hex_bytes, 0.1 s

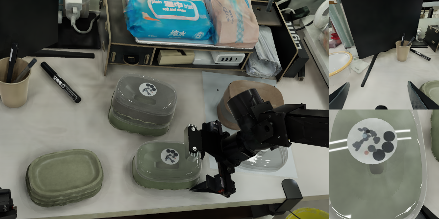R 227 752 459, -52 85 -1, -3 -1 100, 82. L -195 629 319, -29 13 95, 96 4 29, 88. Camera 772, 17 76 62, 98 -21 0

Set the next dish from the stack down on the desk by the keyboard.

800800800800800800300800800800800800800000
